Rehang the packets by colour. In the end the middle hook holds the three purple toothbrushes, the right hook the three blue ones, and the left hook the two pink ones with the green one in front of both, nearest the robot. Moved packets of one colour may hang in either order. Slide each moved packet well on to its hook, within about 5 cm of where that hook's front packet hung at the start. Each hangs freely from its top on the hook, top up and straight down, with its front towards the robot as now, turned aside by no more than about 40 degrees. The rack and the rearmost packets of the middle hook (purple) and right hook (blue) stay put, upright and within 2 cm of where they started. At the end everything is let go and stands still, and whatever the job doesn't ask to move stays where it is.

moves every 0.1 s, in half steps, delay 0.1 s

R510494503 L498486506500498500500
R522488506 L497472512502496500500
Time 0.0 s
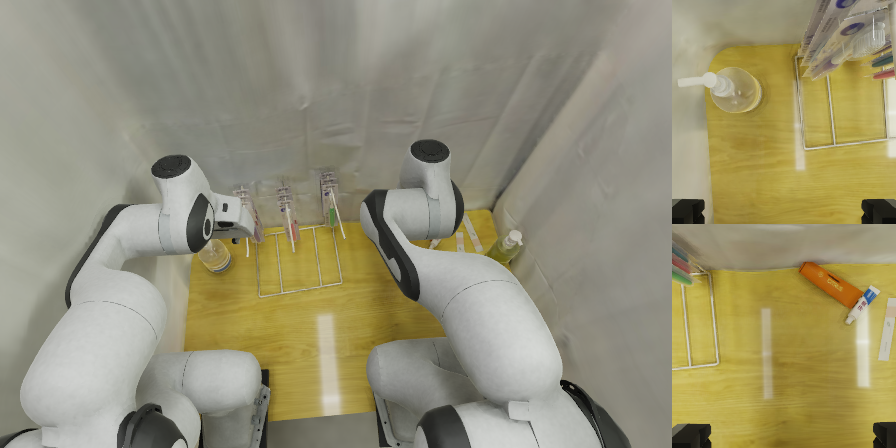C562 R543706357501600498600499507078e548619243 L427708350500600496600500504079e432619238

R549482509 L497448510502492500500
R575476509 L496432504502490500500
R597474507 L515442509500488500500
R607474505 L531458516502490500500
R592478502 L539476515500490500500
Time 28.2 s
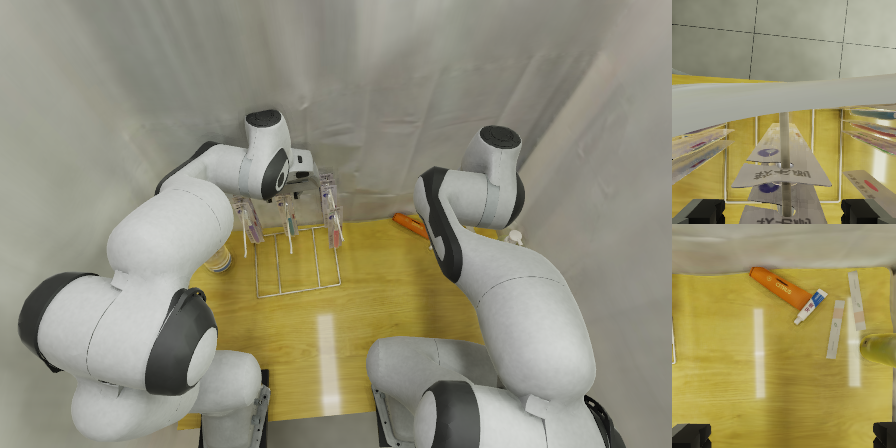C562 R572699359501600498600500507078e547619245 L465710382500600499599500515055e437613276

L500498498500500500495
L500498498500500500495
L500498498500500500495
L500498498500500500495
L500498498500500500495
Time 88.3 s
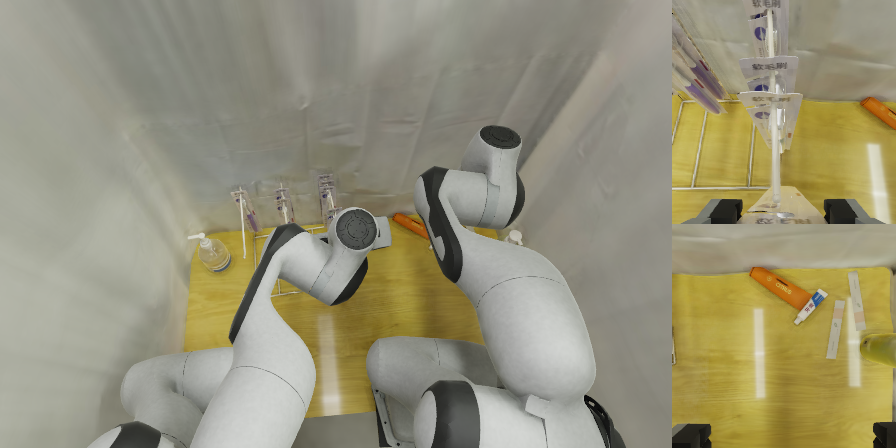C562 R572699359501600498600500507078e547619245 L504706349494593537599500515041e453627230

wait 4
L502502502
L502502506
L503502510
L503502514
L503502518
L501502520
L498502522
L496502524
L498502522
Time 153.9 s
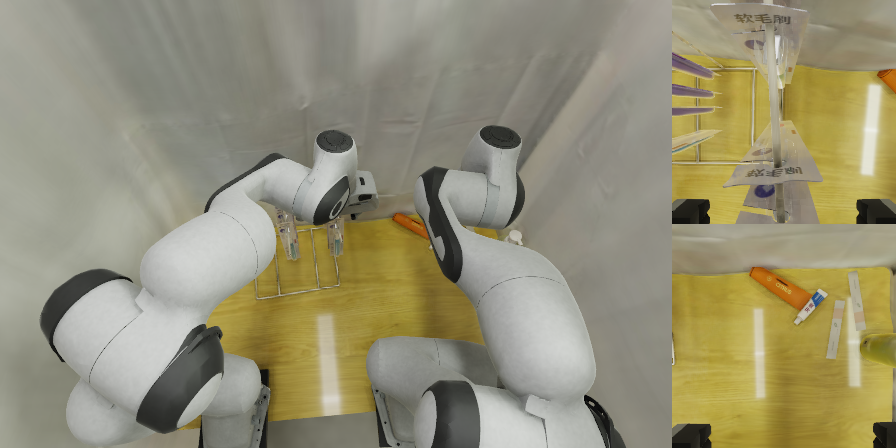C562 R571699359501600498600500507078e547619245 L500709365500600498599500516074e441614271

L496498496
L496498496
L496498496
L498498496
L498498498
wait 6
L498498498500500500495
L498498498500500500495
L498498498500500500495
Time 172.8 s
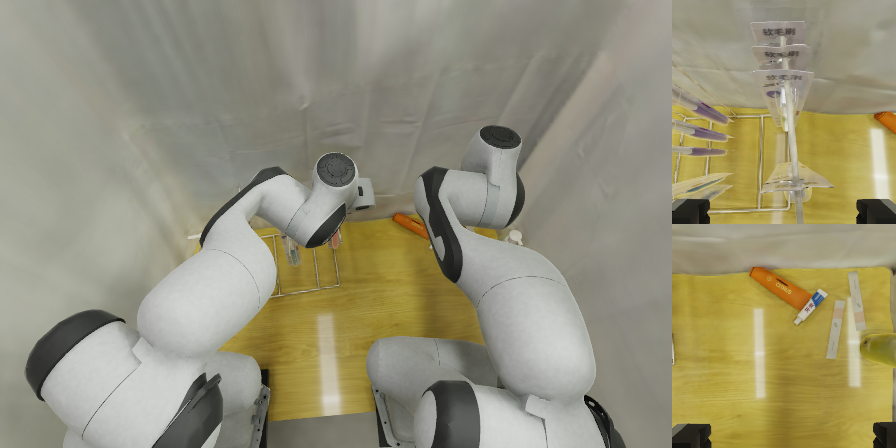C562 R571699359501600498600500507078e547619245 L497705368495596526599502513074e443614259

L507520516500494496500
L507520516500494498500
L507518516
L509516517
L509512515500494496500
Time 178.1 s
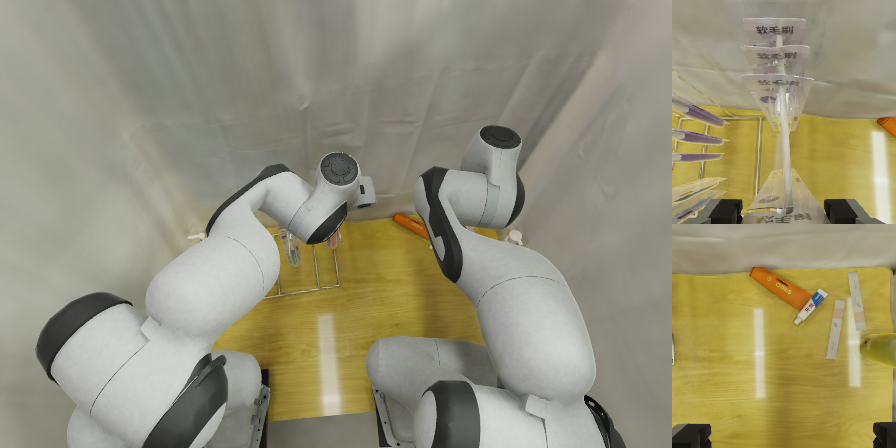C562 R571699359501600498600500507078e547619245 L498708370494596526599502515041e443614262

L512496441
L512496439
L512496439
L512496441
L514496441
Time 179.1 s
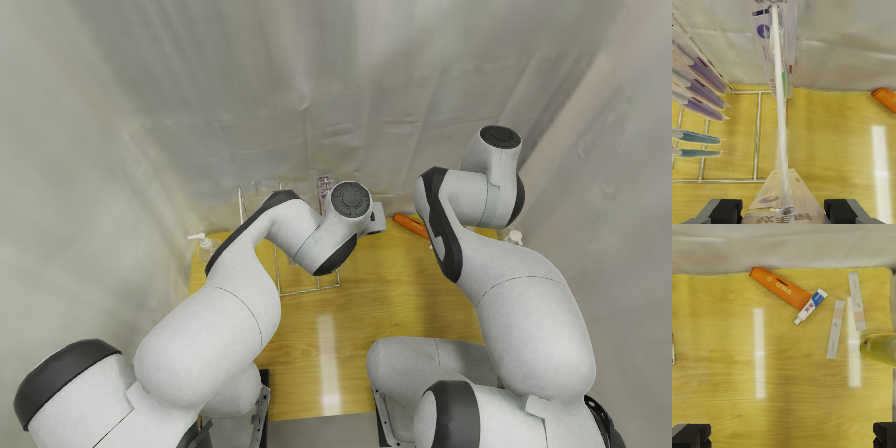C562 R571699359501600498600500507078e547619245 L503707352494596526599502515041e441616248

L510498439
L510498437
L496500440
L484502443
L453500453498500494500
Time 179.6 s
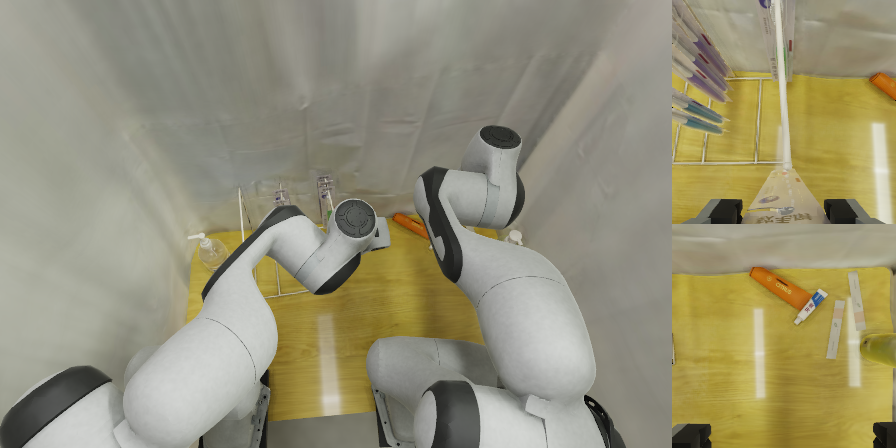C562 R571699359501600498600500507078e547619245 L503707343493596525599503515041e437619240

L427498461496500494500
L424496469495502492500
L418492474495504492500
L416490474495506492500
L412490472493506492500
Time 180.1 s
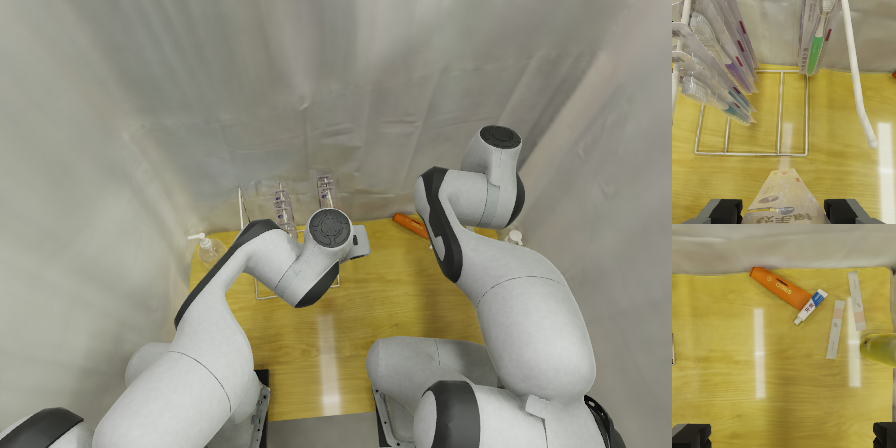C562 R571699359501600498600500507078e547619245 L489707339492597524598503518041e431623230

L432492475495506492500
L430492475493506490500
L428492475491508491500
L418492476489508491500
L434492478491508491500
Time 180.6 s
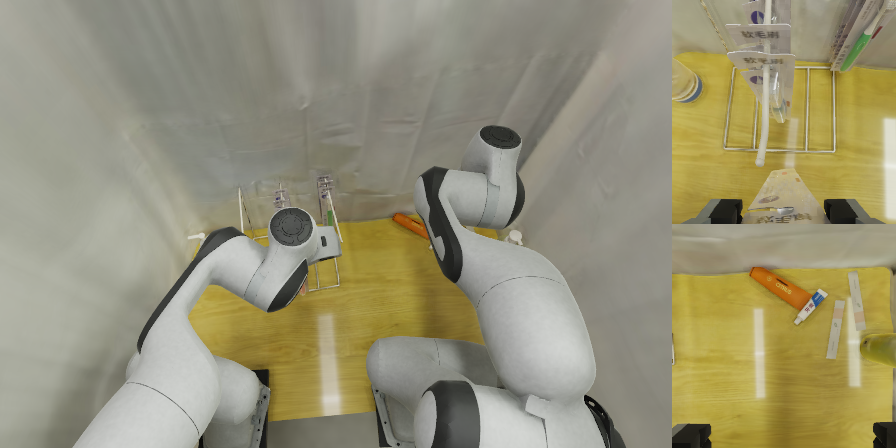C562 R571699359501600498600500507078e547619245 L473706336493598519598503519041e425629222

L431492481489508491500
L423494481485508491500
L411494484481508493500
L429496491485506493500
L433498493487506493500
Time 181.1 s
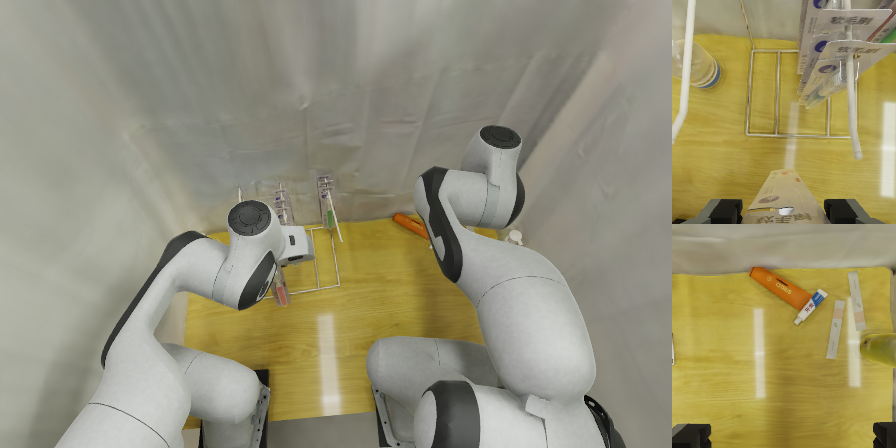C562 R571699359501600498600500507078e547619245 L459705333497600509598502519041e422634216

L441500492490508495500
L443502490490508495500
L457500491492508495500
L464502498496508494500e518506493
L470502506498508496500e520500497
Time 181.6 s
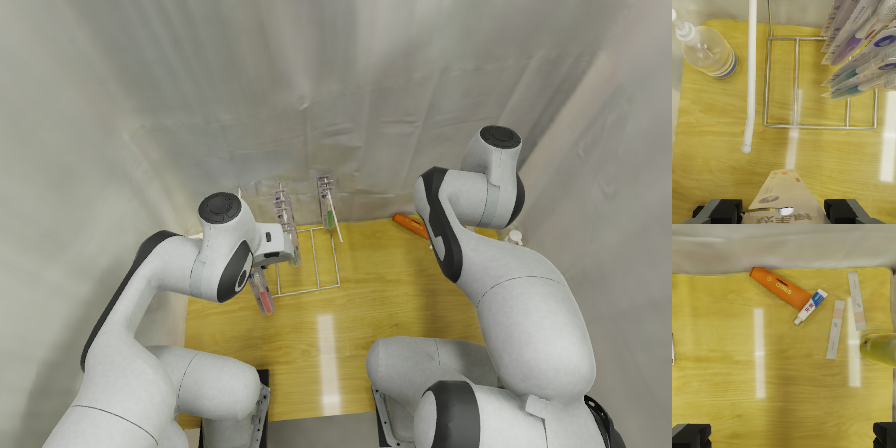C562 R571699359501600498600500507078e547619245 L450706332498600503598501519041e423635215

L473502510498508496500
L478502507498506496500
L485502511500508496500
L489504515500508498500
L491504517500508498500
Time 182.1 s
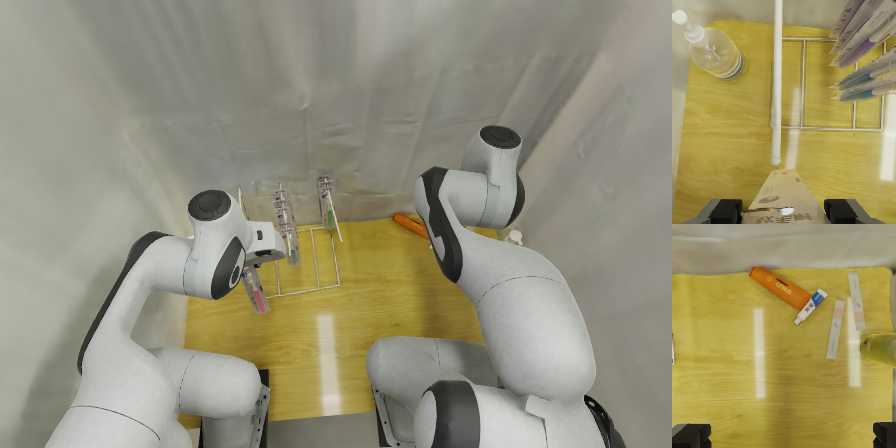C562 R571699359501600498600500507078e547619245 L447706333498600503598502519041e426635215

L493504520502508496500
L494504524502508496500
L496504524502508496500
L496504524500508496500
L498504522500508496500
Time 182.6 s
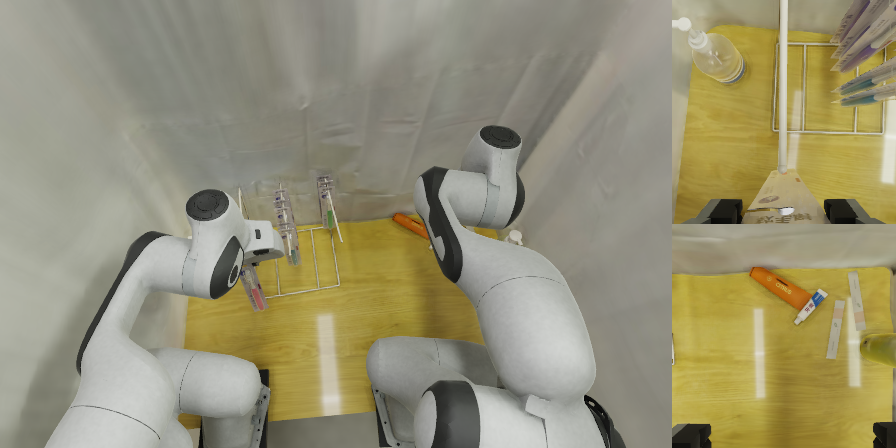C562 R571699359501600498600500507078e547619245 L446705334498600504598501519041e426635215

L497506520498508496500
L497506520498508496500
L499506518498508496500
L499506518498508496500
L499506518498508496500
L499504516498506498500
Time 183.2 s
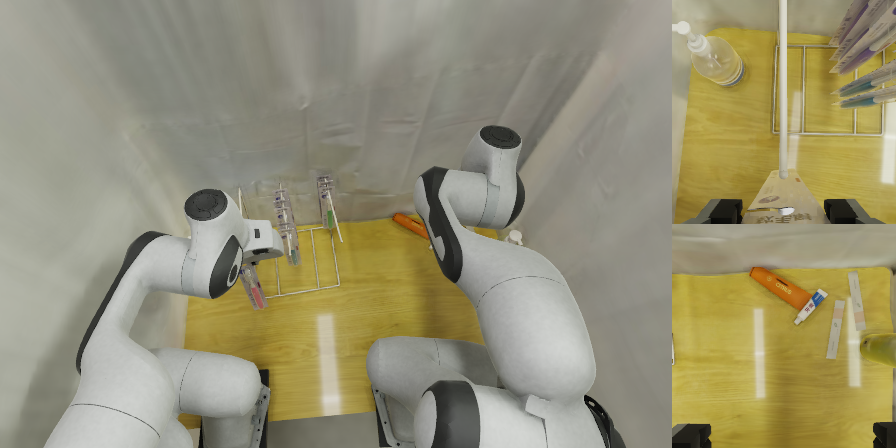C562 R571699359501600498600500507078e547619245 L445706335498600505599501517041e426634216

L501502512
L503498508
L504496504
L504494502
L502496498
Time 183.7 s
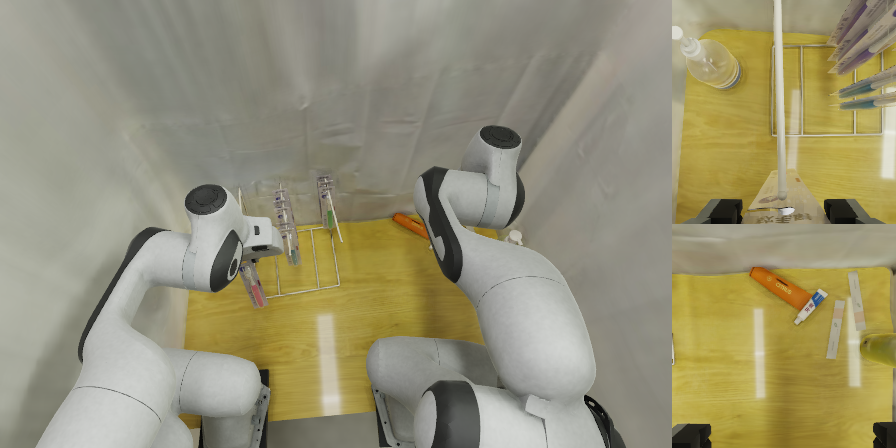C562 R571699359501600498600500507078e547619245 L445706337499600503599501515041e427631218

L502498496
L502500496
L502500496
L502500496
L502500496
L502500496
L502500496
L502500496
L502500496
L502500496
L502500496
L502500496
L500500496
L500500500
L500502502
L498502506
L499502510502498500500
L499502512
L497502516
L495502520504498500500
L496502522
L495502520
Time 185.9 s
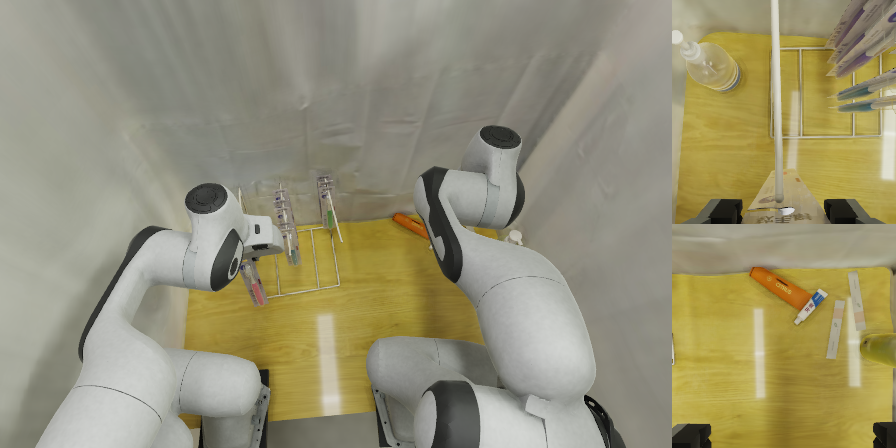C562 R571699359501600498600500507078e547619245 L446706338499600505599500515041e427631219

L495504518
L495504516
L495504516
L495504516
L497504516
L497504514
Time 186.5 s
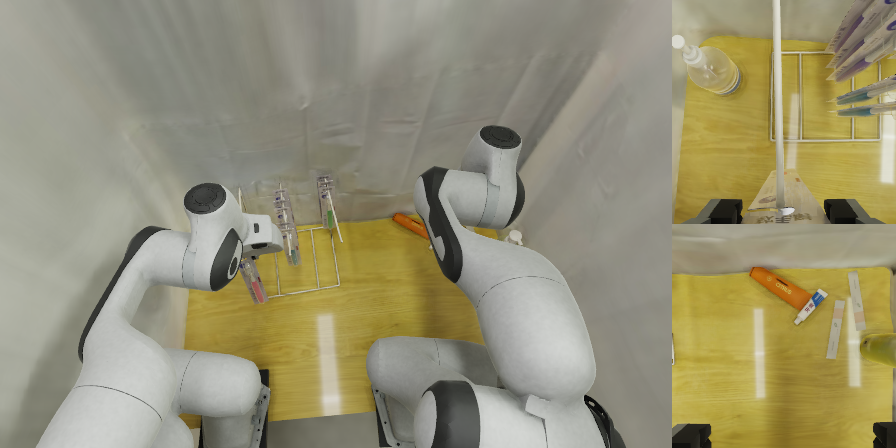C562 R571699359501600498600500507078e547619245 L445705339499600506599500516041e427631219

L499506510
L499504508
L500502506
L500498504
L500496502
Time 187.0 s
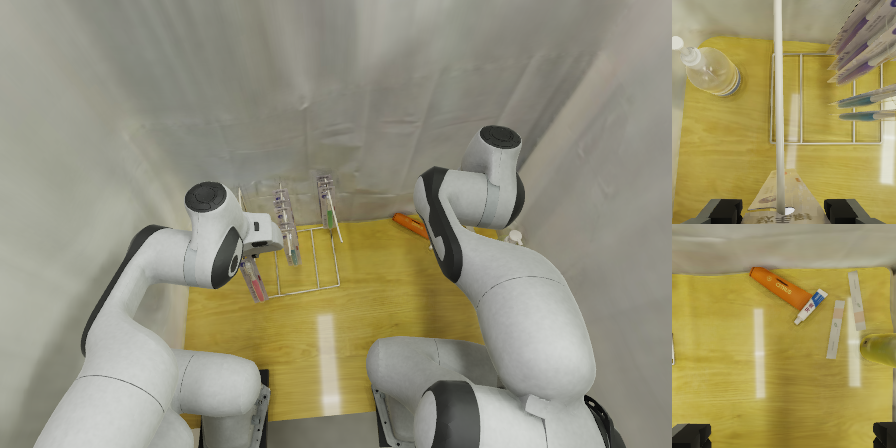C562 R571699359501600498600500507078e547619245 L445707340499600505599500516041e428629221

L498494500
L498496498
L498498498
L498500496
L498500496
L498500496
L498500496
L498500496
L498500496
L498500496
L498500496
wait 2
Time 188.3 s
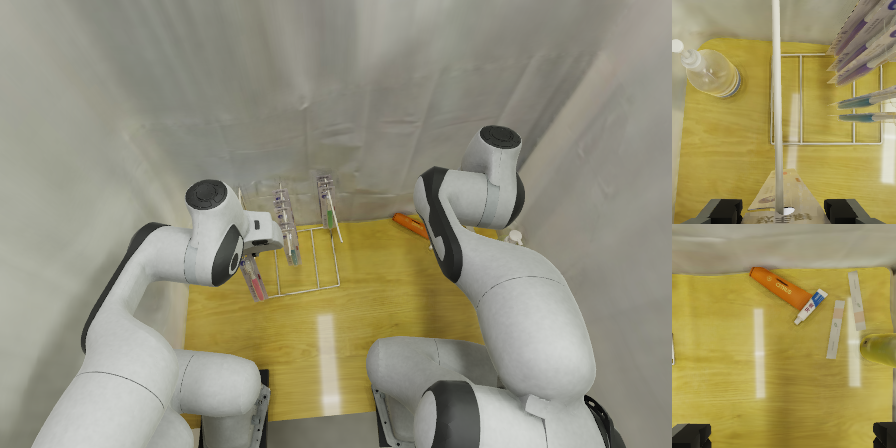C562 R571699359501600498600500507078e547619245 L445706340499600505599501516041e428629222

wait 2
L498500502
L498500506
L499502508504500500500
L499502510
L496508522
L494512532508500499500
L491516545508500499500
L492522553508500501500
L492524557
L494524561504502502500
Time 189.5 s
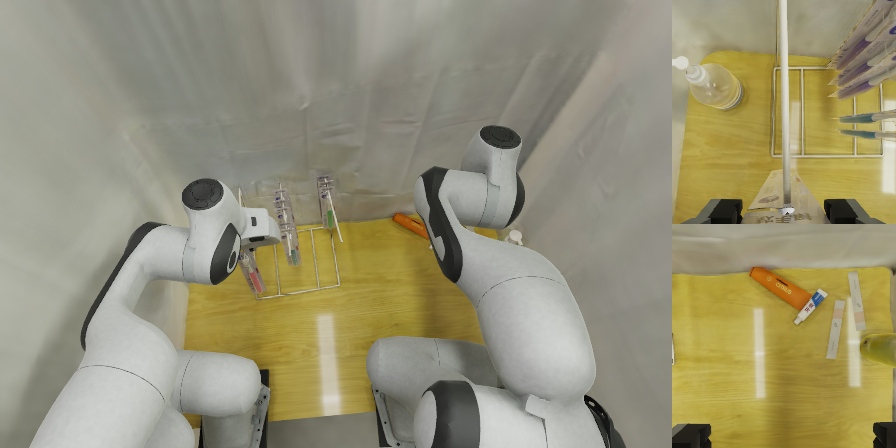C562 R571699359501600498600500507078e547619245 L443707345498599511599500516041e429627224

L496520564504502502500
L497516568504500502500
L497516568504500500500
L497516568504500500500
L495516567504500500500
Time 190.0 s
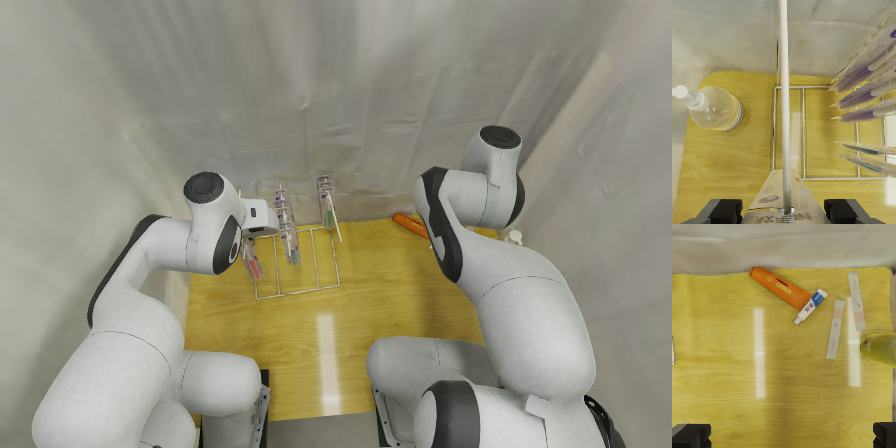C562 R571699359501600498600500507078e547619245 L441708354497599515599500516041e431622232

L495514567504500502500
L495514567504500502500
L497514566506500502500
L497514568
L497514568506500500500
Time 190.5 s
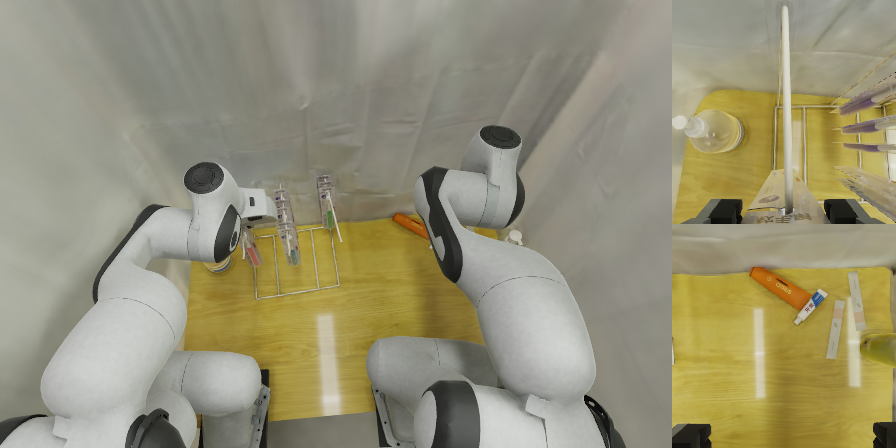C562 R571699359501600498600500507078e547619245 L439708362496598519599501516041e432618241

L497514568506500500500
L497514568506500500500
L500514554
L501512550504502500500
L501512546
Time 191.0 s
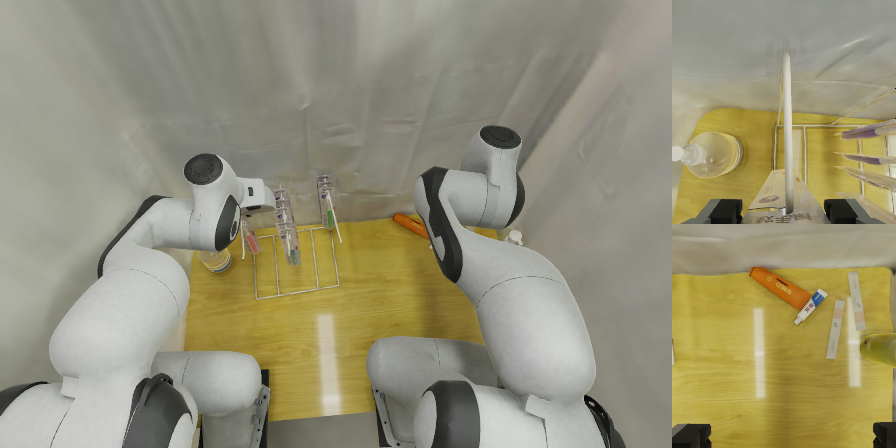C562 R571699359501600498600500507078e547619245 L438708370496597522599500516041e433616248

L501512544504502502500
L503510540
L503510538
L505508538
L504506536504500500500
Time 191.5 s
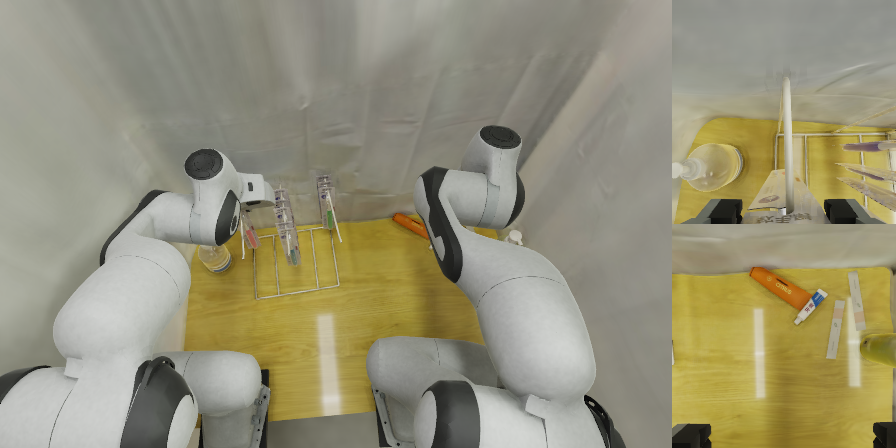C562 R571699359501600498600500507078e547619245 L437709374496597524599501515041e433615252

L502504534
L500504532
L500506528
L502506524
L501508522
